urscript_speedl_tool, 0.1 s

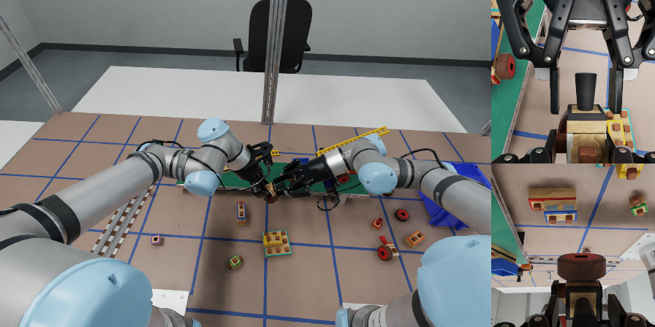R 113 657 496, -85 53 -8, 7 -4 -100, 48. L 78 676 498, 53 85 0, 7 -5 -100, 43. Camera 897, 1 74 67, 100 -1 0

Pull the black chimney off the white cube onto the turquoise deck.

speedl(in_tool([0.000, 0.000, 0.000, 0.00, 0.00, 0.00]), a=5) # right
rq_move(235) # right
speedl(in_tool([0.000, 0.000, 0.000, 0.00, 0.00, 0.00]), a=5) # left
rq_move(246) # left
